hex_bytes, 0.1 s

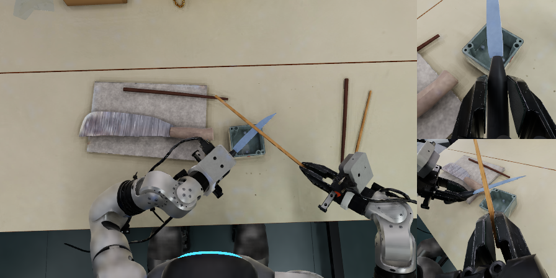R 194 683 65, -73 42 54, 61 4 79, 5. L 39 759 90, 55 66 51, 67 2 -75, 20. Camera 850, 0 98 18, 100 0 0

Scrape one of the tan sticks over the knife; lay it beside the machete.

80080080080B7F7804FFF800800800800800800FFF
